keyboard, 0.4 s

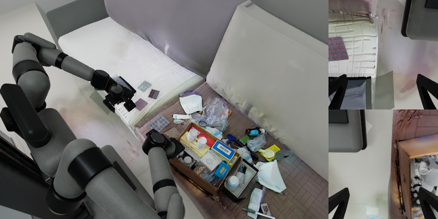R 12 898 351, -1 100 1, 75 0 66, 89. L -216 918 636, -1 100 0, -71 -1 -70, 89. Camera 1042, 0 83 55, 100 0 0

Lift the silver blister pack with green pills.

L> d12 f30 w26 k3 q10 l2
